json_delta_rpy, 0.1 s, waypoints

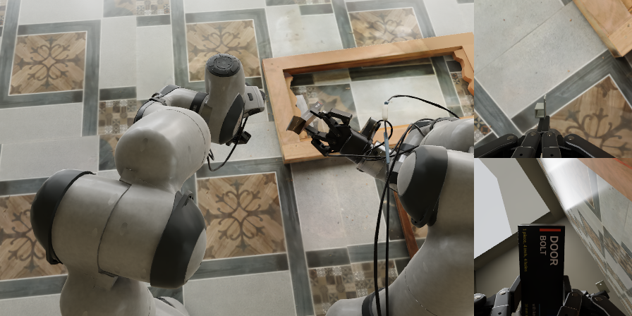R 544 -118 202, 51 86 3, -44 29 -85, 49. L 485 99 153, -1 -3 -100, -46 -89 3, 1. Camera -2 57 1192, 39 1 -92, 6 -100 1

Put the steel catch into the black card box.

{"right": {"position": {"x": -0.4, "y": -0.1, "z": -1.6}, "rotation": {"roll": -3.1, "pitch": -4.1, "yaw": 0.1}}, "left": {"position": {"x": -20.9, "y": -35.3, "z": 34.3}, "rotation": {"roll": 1.5, "pitch": -0.6, "yaw": -1.1}, "grip": 0.00}}
